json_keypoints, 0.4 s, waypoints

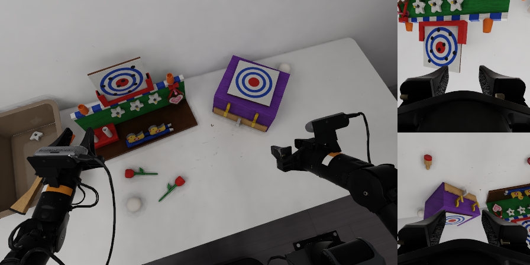R 261 -267 197, 62 14 -77, -3 99 16, 60. L 420 187 236, 93 -31 -21, 30 95 -7, 45. Camera 130 -7 767, 37 -11 -92, -30 -96 0
{"right": {"points": [186.9, -283.7, 289.5, 262.1, -306.5, 190.4, 260.0, -227.6, 202.9]}, "left": {"points": [309.1, 224.5, 261.2, 430.1, 217.9, 233.5, 410.6, 156.5, 238.3]}}

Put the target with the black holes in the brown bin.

{"right": {"points": [140.4, -318.8, 295.9, 205.2, -368.3, 199.5, 218.5, -290.4, 200.8]}, "left": {"points": [384.9, 207.6, 244.3, 506.1, 180.7, 241.8, 476.8, 124.1, 242.8]}}
